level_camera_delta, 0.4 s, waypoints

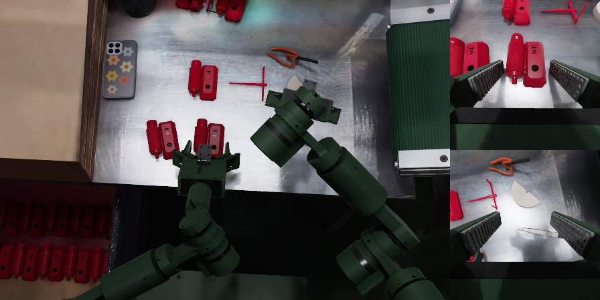R 168 1059 463, 11 92 37, 96 0 -28, 84. L -39 1143 405, 4 74 67, 100 0 -6, 79. Camera 1157, 0 95 33, 100 0 0

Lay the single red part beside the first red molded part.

R500500500500500500501 L500488498497500500501
